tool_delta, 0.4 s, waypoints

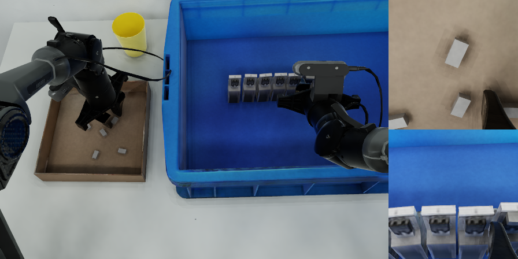R 192 631 408, 4 55 84, 100 0 -6, 26. L -227 699 387, -1 100 -3, 52 3 85, 27. Camera 715, -6 89 45, 100 6 0

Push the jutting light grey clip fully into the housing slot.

R497502492500500499474 L499499500500500500494
